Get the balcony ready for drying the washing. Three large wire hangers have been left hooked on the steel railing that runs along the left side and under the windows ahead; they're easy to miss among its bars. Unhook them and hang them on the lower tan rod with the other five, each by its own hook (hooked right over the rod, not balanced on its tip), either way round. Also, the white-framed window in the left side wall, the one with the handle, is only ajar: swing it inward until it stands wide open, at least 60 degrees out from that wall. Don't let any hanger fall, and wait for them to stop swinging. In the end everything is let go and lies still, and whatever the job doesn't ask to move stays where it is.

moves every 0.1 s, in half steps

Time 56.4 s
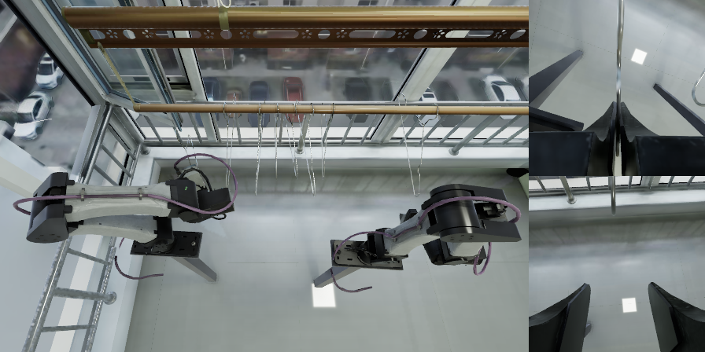C563 R617717321509542590600496492060 L449703322493584554594487531002

L484498499531508520498
L481490511536508522498
L477484522542510523498
L474474530546520527498
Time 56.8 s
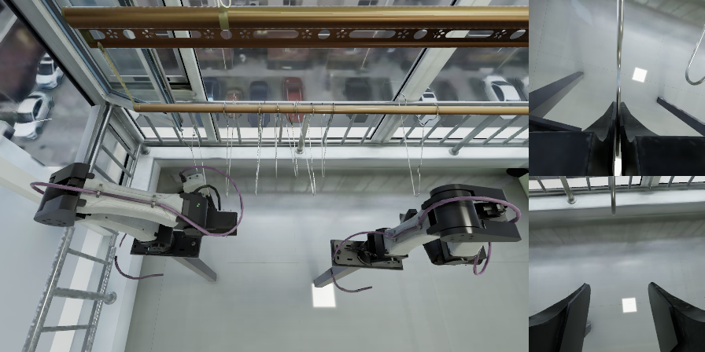C563 R617717321509542590600496492060 L451704321494574567597488522002

L471466540546524527498
L467470540536516526498
L466480530526512524498
L469484520517508521498
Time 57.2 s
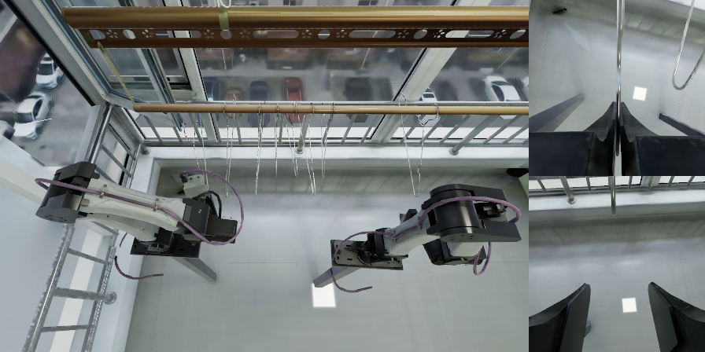C563 R617717321509542590600496492060 L451701325496565576598488515002

L471488514511508521498
L471490512509506521498
L471490510509506521498
L474492508507506520498
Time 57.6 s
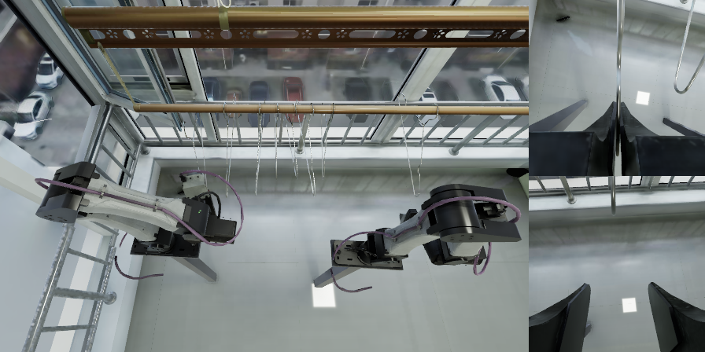C563 R617717321509542590600496492060 L449700326495562578599490513002

L478496505505504516498
L486498503503502510498
L492500501500500506498
hold
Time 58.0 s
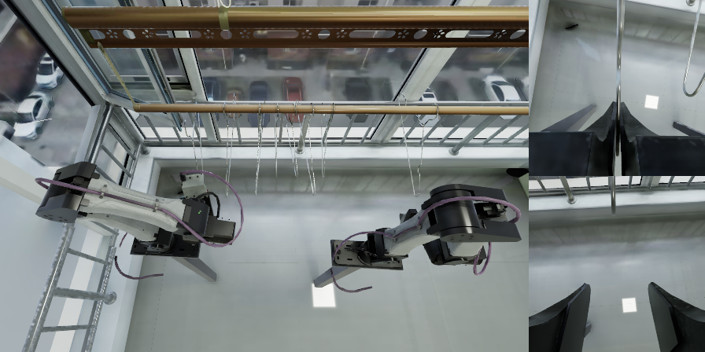C563 R617717321509542590600496492060 L447699327493560580599496512002

hold
hold
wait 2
L504498504502502500498
L505494508506502502498
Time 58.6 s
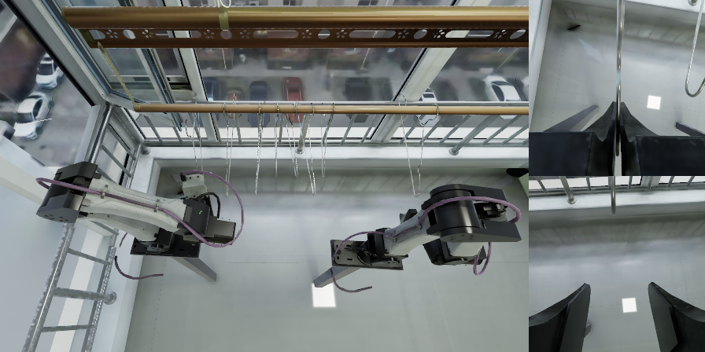C563 R617717321509542590600496492060 L447700327493560580599497511002

L495484522508504503498
L486476537508506505498
L481474543504506502498
L481476545500504498498
